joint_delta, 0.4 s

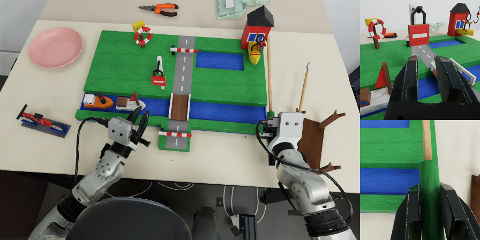R joints -12 -69 6 -14 80 29 -20, 353 -256 99, 89 5 -45, 6 -100 0, 18. L joints -12 37 -23 -27 -32 8 19, 340 85 127, 94 -34 4, -34 -94 0, 17. Camera 79 -37 660, 42 4 -91, 9 -100 0

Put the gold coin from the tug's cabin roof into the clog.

R481361432627599609583482 L365524551435236836619499
